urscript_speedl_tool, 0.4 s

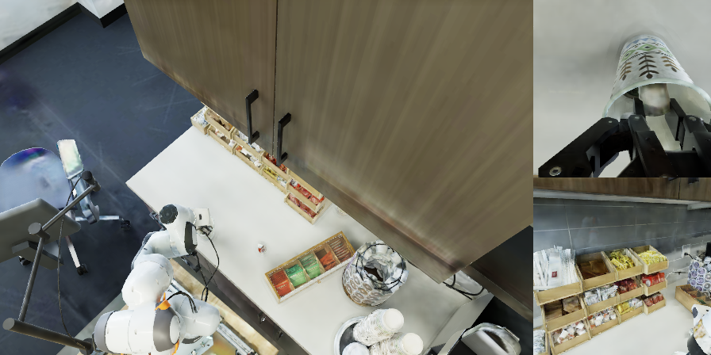R -249 1625 623, 21 95 25, -76 0 64, 27. Camera 1722, 0 89 46, 100 0 0

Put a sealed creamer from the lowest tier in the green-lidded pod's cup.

speedl(in_tool([0.000, 0.001, -0.001, 0.00, 0.00, 0.00]), a=5)
rq_move(180)
